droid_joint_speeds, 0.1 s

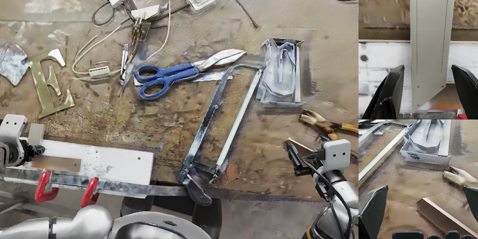R joints -13 -51 -31 -18 20 71 57, 300 -271 112, 72 34 -61, 40 -92 -5, 82. L joints -59 127 -89 -1 -89 45 -27, 118 399 31, 20 2 -98, 15 -99 1, 49. Camera 152 4 802, 18 5 -98, 25 -97 0

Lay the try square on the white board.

[0.00, 0.00, 0.00, 0.00, 0.00, 0.00, 0.00, 0.00, -0.03, 0.13, 0.13, -0.06, 0.12, 0.02, -0.19, 0.39]
